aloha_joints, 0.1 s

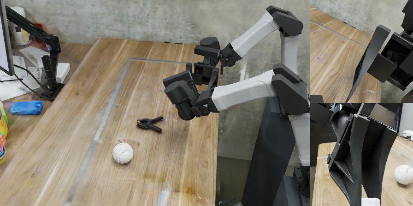R joints 13 102 57 30 -60 -13, 399 -16 164, 28 95 -13, 96 -29 0, 73. L joints -10 114 82 -3 72 9, 414 15 174, 8 -98 -18, -90 -15 41, 27. Camera 388 1026 903, 13 -79 -60, -99 -16 0
[-0.177, 1.990, 1.428, -0.054, 1.259, 0.156, 0.36, 0.219, 1.784, 0.988, 0.532, -1.045, -0.227, 0.99]

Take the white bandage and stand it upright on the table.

[-0.146, 1.928, 1.404, -0.067, 1.181, 0.176, 0.23, 0.119, 1.736, 0.993, 0.359, -1.083, -0.347, 0.99]
